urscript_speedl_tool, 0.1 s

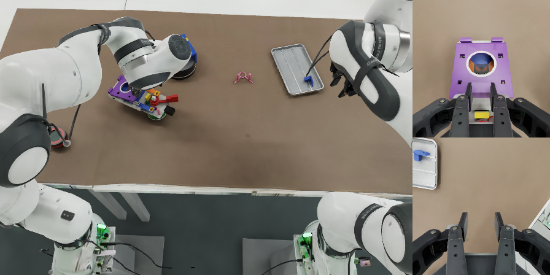R 409 783 553, 0 100 0, 39 0 -92, 40. L -217 910 639, -48 85 23, 44 0 90, 26. Camera 1031, 2 90 44, 100 -2 0

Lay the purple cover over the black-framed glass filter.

speedl(in_tool([0.000, 0.000, 0.000, 0.00, 0.00, 0.00]), a=5) # right
rq_move(137) # right
speedl(in_tool([-0.013, 0.002, 0.008, 0.01, 0.12, 0.01]), a=5) # left
rq_move(254) # left
